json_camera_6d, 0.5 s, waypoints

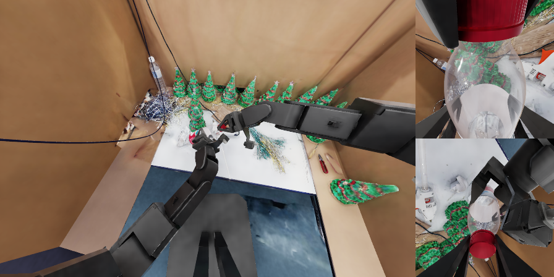R 58 -44 467, -71 23 66, -64 17 -75, 32. L -9 -23 530, -5 -75 66, 68 47 57, 59. Base. Camera 589, 0 -50 -87
{"right": {"position": [0.058, -0.044, 0.467], "rotation": [0.288, 0.957, -0.025, -0.638, 0.172, -0.751], "gripper": 0.032}, "left": {"position": [-0.009, -0.023, 0.530], "rotation": [0.736, -0.476, -0.482, 0.675, 0.467, 0.571], "gripper": 0.059}, "base": [0.000, 0.000, 0.000]}

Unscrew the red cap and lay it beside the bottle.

{"right": {"position": [0.068, -0.050, 0.459], "rotation": [0.277, 0.960, -0.035, -0.644, 0.159, -0.748], "gripper": 0.027}, "left": {"position": [-0.006, -0.024, 0.528], "rotation": [0.730, -0.475, -0.492, 0.683, 0.463, 0.566], "gripper": 0.053}, "base": [0.000, 0.000, -0.001]}
